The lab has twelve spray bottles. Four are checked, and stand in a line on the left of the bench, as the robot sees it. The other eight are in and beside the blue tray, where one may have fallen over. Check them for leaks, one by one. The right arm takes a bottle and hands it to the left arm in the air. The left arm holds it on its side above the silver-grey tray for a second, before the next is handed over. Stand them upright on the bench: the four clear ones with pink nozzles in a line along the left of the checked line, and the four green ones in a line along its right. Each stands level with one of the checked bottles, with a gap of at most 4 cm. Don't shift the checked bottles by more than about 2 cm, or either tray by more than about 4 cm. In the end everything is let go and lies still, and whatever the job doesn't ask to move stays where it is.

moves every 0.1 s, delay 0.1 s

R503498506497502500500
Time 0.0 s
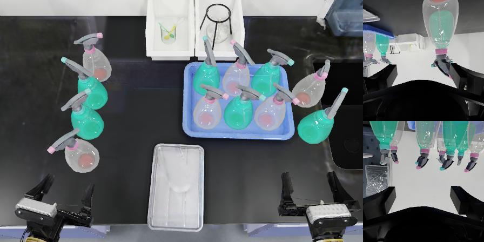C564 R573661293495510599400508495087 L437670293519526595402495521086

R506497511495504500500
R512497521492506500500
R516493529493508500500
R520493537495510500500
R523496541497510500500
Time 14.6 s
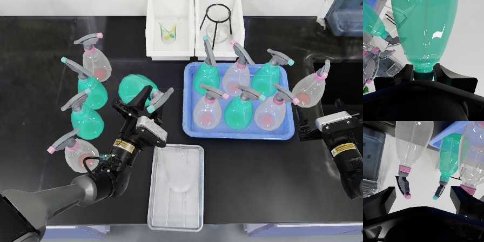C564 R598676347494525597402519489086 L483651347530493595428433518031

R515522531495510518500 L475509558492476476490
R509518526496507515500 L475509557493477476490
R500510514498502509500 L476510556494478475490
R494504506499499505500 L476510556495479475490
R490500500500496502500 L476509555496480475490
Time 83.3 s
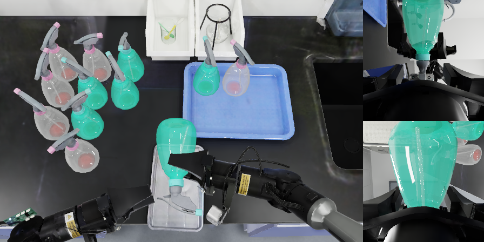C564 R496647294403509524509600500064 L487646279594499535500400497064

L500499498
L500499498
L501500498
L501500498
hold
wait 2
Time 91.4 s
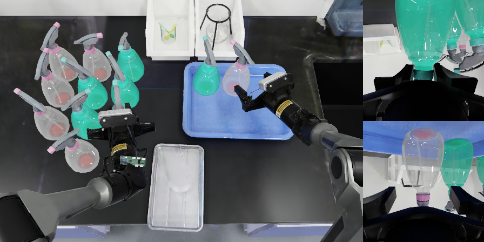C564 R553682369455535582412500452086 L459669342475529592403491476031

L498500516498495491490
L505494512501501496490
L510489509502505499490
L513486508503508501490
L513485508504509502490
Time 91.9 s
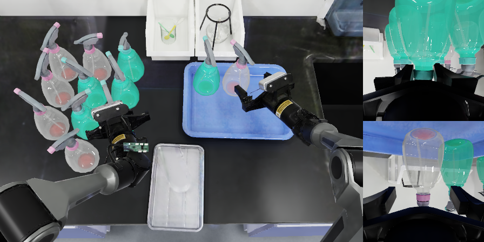C564 R553682369455535582412500452086 L454673344464537585408500461031

L513485508504510503490
L514485507504510503490
L512485507504509503490
L510487505503507502490
L506490503503505502490
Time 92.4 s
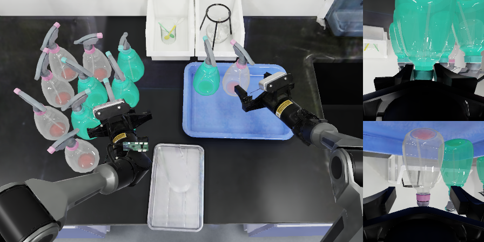C564 R553682369455535582412500452086 L456672346468536588406500465031

L504493502502503502490
L501497501
hold
hold
hold
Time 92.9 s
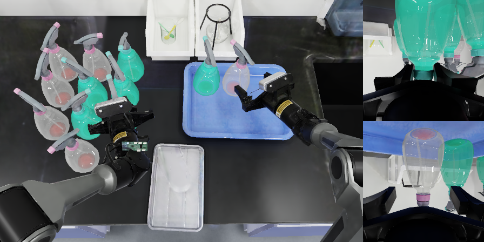C564 R553682369455535582412500452086 L458670347471533589405499469031

R494503509 L499506499
R489506518 L499510500
R484511526 L499515500
R483516529 L498518501
R484517527 L497518501
R485514524 L497516501
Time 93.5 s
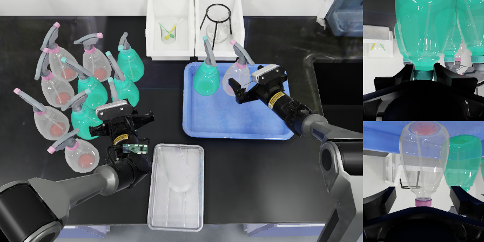C564 R548684377455535582412501452086 L458674346472534590405499470031

R490511518 L497513501
R492508514 L496511500
R494505509 L495507500
R495503507 L495505500
R496502504 L495503500500497500490
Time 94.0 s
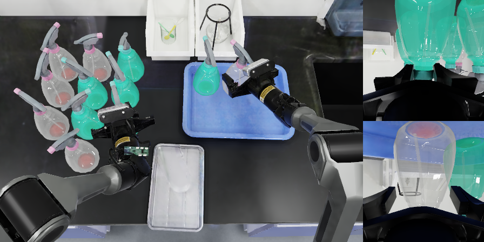C564 R545688383455536582412501452086 L458678347473534590404499471031

R497501502 L495503500500497500490
R498501501501500501460 L495502500500497500534
R498500501501500500460 L495502500500497500534
R498500501501500500460 L496502500500497500529
R497500501501499500460 L496501500500498500509
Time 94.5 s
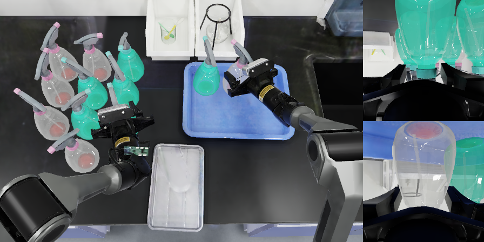C564 R545688384456536582412500453066 L457678347471534590405499470064

R497500500501499500460 L498500500
R498500500501499500460
hold
R499489500 L504495488
R499479500 L509490475
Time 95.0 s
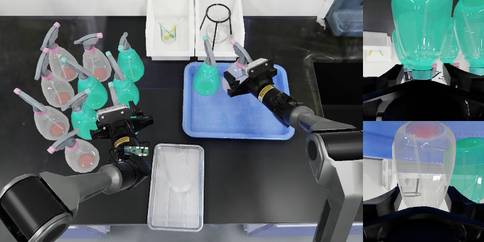C564 R545688384455535582412501452066 L457678346470534589405499468064

R500470489502498496490 L512480466
R500462478506495490490 L512472461501503501500
R497463461511490483490 L502459478504508504500
R494470449514486477490 L492449495508513506500
R488478442516483474490 L490450500511520512500
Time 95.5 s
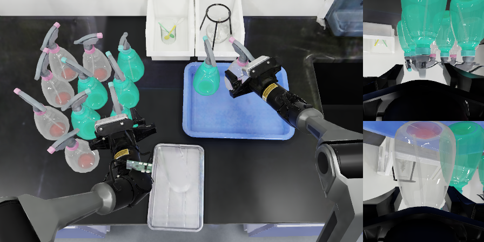C564 R543676375453534581418517445066 L458664336473529592404502471064

R481481440518482474490 L496456498512526518500
R474485439519481475490 L506471491511530523500
R471488438519480476490 L513481486510530525500
R469491438520480476490 L518489481510529526500
R469493439520481477490 L519493478510528527500
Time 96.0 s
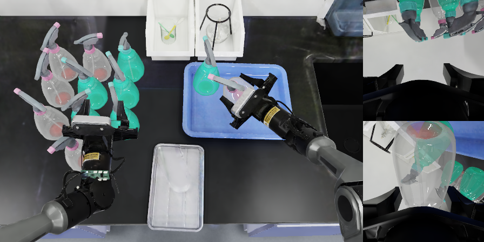C564 R535668353443531576445554436065 L456650334497511599401483499064

R470496439520481478490 L520496476511527527500
R471498440519482479490 L521498474511526527500
R471499441519482479490 L522499472511525527500
R472501442519482479490 L523500470511523527500
R473504444519482479490 L523502469512522526500
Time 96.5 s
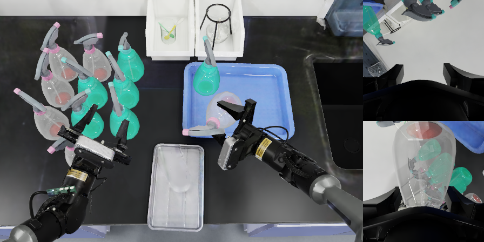C564 R520660325429527565488587451065 L463646322535498594422444528064

R473506445518482480490 L522503469512521526500
R471506447518482480490 L522504468512520525500
R469505449518482480490 L523505468512519525500
R468503457516483482490 L522506468512518524500
R467502464513485484490 L521507469512518523500
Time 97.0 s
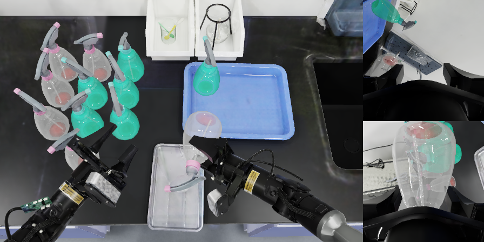C564 R506656302418527550521596484065 L473644307564496577459414529064

R469501475510489487490 L520509470511517522500
R472499484508492489490 L519510471511517522500
R482503493504496492490 L518509473511516521500
R492508500500499494490 L516506474511516520500
R497513503498501496490 L515503476511516519500
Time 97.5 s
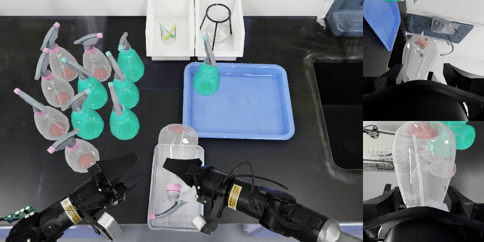C564 R496651294414528543531595500065 L481647291583507555501401511064

R498514504497501496490 L513503477510515518500
R498513504497501496490 L510503482508512516500
R499514504497500496490 L508502487506509513500
R498512502498500497490 L506500494503506509500
R499509501 L504499499501504506500
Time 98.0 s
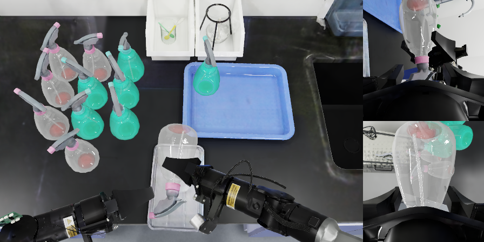C564 R496653295415530544533594498065 L486648278591521536527405486064

R500504501 L502498507498499501500
L501496513495495498500
L500494518494492495500
L500493520493491494500
L500493520493490493500
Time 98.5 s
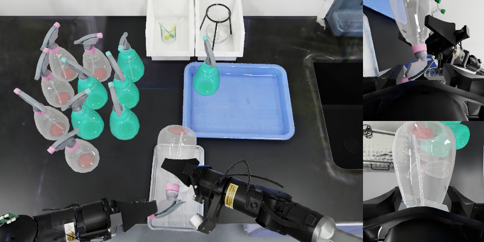C564 R496655295416532543534594498065 L486650274592527528534409478064

L500493520493490493500
L500494519493491494500
L499495517494492495500
L500495511496494496500
L500496506498497497500
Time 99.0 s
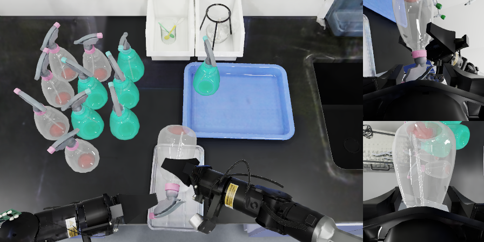C564 R496654295416532543534594498065 L486649278591526532532407484064

L500497503
hold
L500499498
L501500497
L501500497
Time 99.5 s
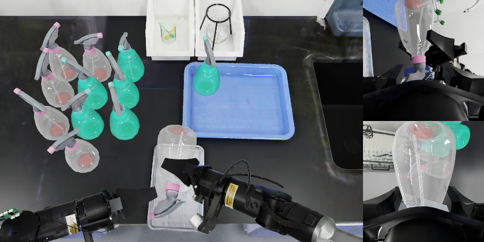C564 R496654295416532543534594498065 L486648279591524535530406487064

L500500498
hold
hold
hold
hold
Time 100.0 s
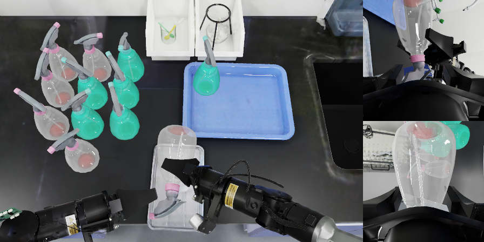C564 R496655295416532543534594498065 L486648279591524534530406486064

hold
L508504503499499502500
L516509507498499504500
L522512512497498506500
L523513517496497506500
L521511515497497506500
L520510512498498505500
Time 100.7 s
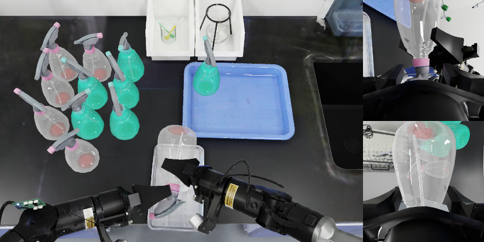C564 R496655295416532543534594498065 L493652282589531532536407490064

L515507509499498504500
L511504506500499503500
L507500503
L505499501
L503497499502501501460
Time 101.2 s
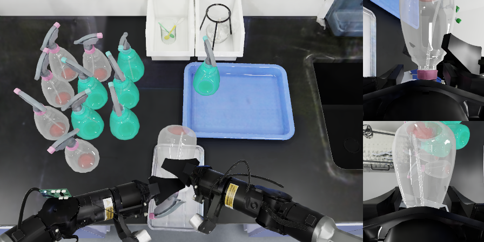C564 R496655295416532543534594498065 L499656286587537533541409496064

L502496498503501501460
L501496498503501501460
L499499498502501501469
L499500499502501501471
L499500499502501501471
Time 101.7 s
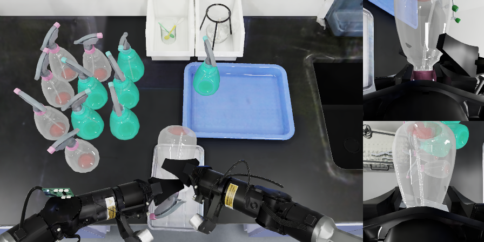C564 R496655295416532543534594497065 L500655286587537533540409496031

L499500499502501501471
R500499500500500500522
R500499500500500500522
R500499501500500500519
hold
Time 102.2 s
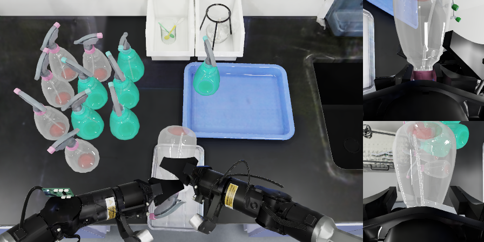C564 R496655295416532543534594497084 L500656285587537533541409494031

hold
hold
hold
R507496496
R516494492
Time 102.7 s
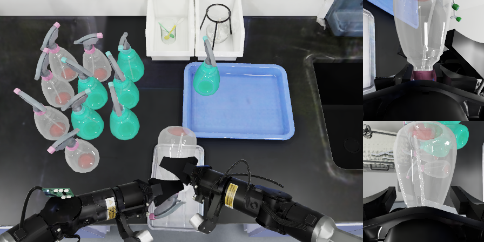C564 R496655295416532543534594497086 L500656285587538533542409494031

R523492487
R528497485499500497500
R531499487498502497500
R533502491496504497500
R533507508488511501500
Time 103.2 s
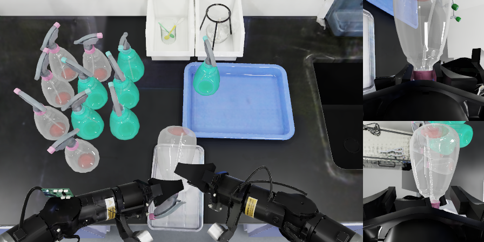C564 R504648289414528542531595500086 L499656285587537533542409494031

R532510523481517505500
R527514538476521509500
R523517546474523511500
R519520553473524513500
R517522557472525514500
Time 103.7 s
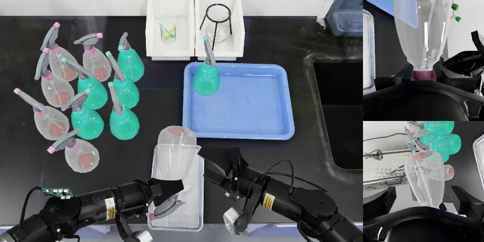C564 R515649299420530552516594470086 L499656285587537533542409493031

R515522560472525516500 L489494506498495497490
R514521561473525518500 L479489512496490493490
R513523560474524519500 L465482519493483488490
R513523559475524520500 L457479522491479484490
R513523558477523521500 L450477525490476482490
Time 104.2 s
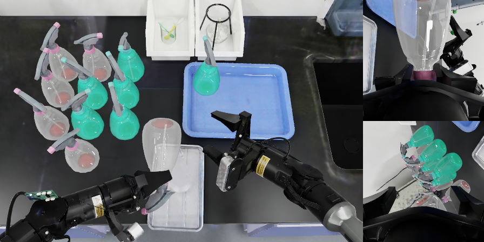C564 R518656319429533563486581442086 L492651290585531543533406503031

R512523557478523522500 L448476526489475480490
R512523556479522523500 L447477526489474480490
R512522555480522524500 L446479525489474479490
R512522554482522525500 L445481525489473478490
R511522553483522525500 L444482525489473477490
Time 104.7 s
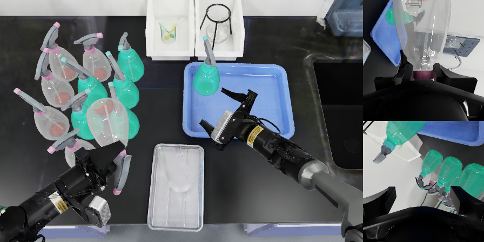C564 R522667341441535572448552432086 L469640301569516571502402520031

R511521552485522525500 L442483524489473477490
R511520551486522525500 L439484523489473476490
R511516545488520523500 L436486523489474475490
R510511539491518521500 L433489522490474474490
R508505530494515517500 L432498518489475473490
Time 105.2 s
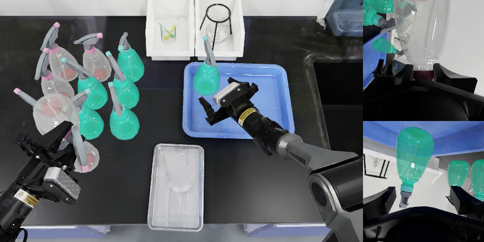C564 R527681362454537581416513447086 L443633310537510592461411525031

R506501525496512514500 L431508516488475472490
R503495515499507509500 L434520512486477470490
R501490507501504505500 L437529510486479468490
R500487502502501502500 L446539509485483467490
R500486501503500501500 L453547508485485466490
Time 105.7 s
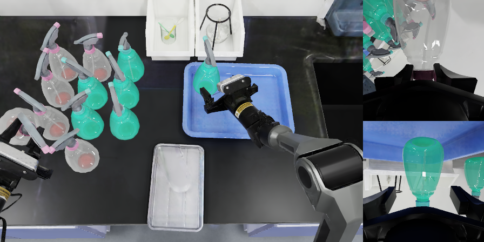C564 R528685368460538583410500457086 L418640315511519598426437521031

R499486501503500501500 L463554509484488465490
R499487500503500501500 L470557509484491464490
R499488500503500500500 L477554511485492467490
R499488500 L483550512487493470490
R499491500 L489541511490495475490
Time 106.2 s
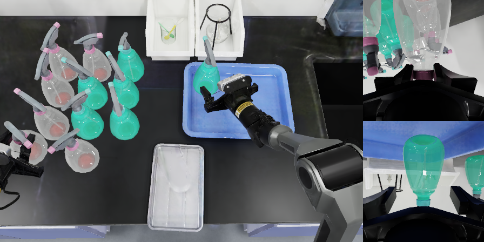C564 R528684369460536584410500457086 L406663318511538592404480520031

R499495500 L496532510493496480490
L501519507496498487490
L503508505499500492490
L504502503501501496490
L504500502501501497490
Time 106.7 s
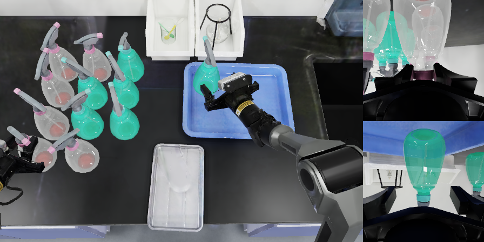C564 R528682369460535584410501457086 L404671320513543589401496517031

L505499502502501497490
L505499502502501497490
L505499502
L505498501
L504498500
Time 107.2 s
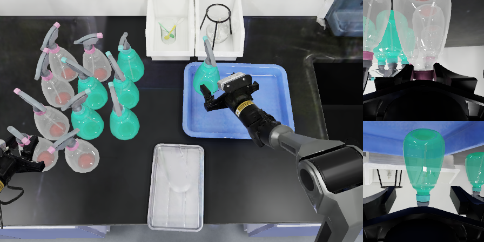C564 R528682369460535584410501457086 L404671320514542590401499516031

L503499500
hold
hold
hold
hold
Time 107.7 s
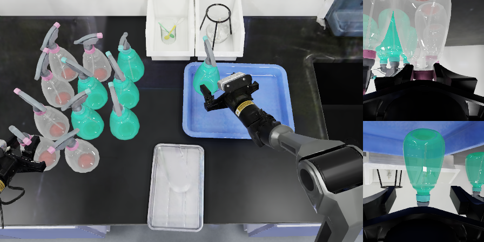C564 R528682369460535584410501457086 L405671320515541590401499517031

R496504509 L499505500
R491507519 L499510500
R487511527 L499514501
R486518529 L499515501
R487518526 L499513501
R489516523 L500512500
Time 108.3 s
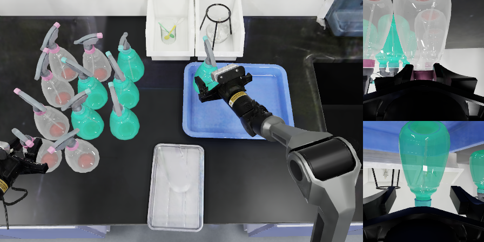C564 R524684378459534585410501456086 L405675321515541590401500516031

R492512518 L502509500
R494509514 L502506500
R496507509 L502502500
R497505506 L503501500
R498503503 L504500500
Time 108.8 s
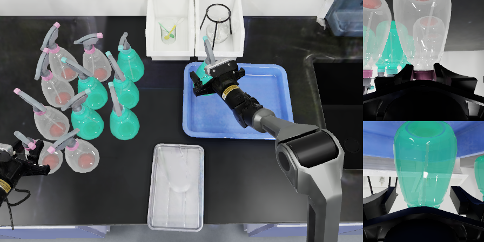C564 R521688384460535584410502456086 L404679321514542590401499516031

R500502501 L504499500
R500501500500500502460 L504500500501502500535
R500501500500500502460 L504500500501502501535
R500501500500500502460 L504499499501502501529
R500500500500500501460 L503499499501502500509
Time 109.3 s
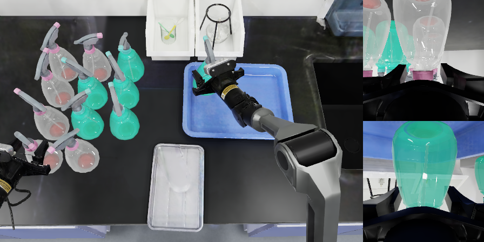C564 R520688385460535584410501457066 L404679321514541590401499516059

R500500500500500501460 L502499500
R501500500500500500460
hold
R501491500 L498495487499499501500
R501481500 L495489475499497500500
